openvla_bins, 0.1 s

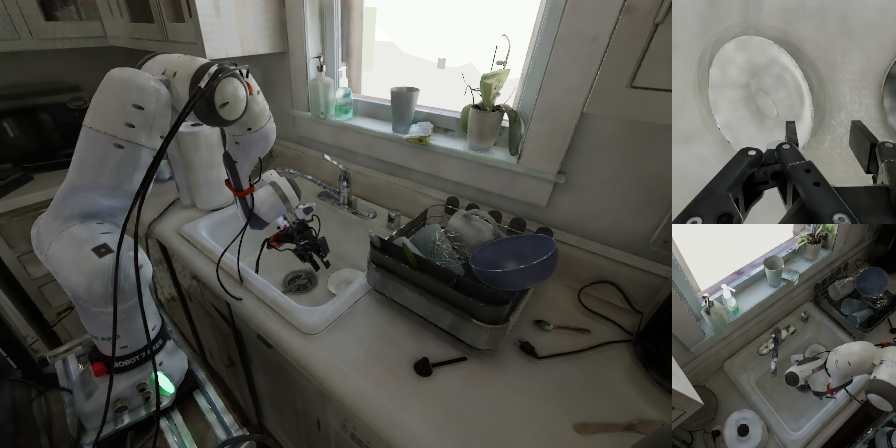R -46 138 1073, 51 83 23, -73 29 61, 45. Camera 589, -1 -84 -55

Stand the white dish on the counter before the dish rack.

128 128 128 128 128 128 127
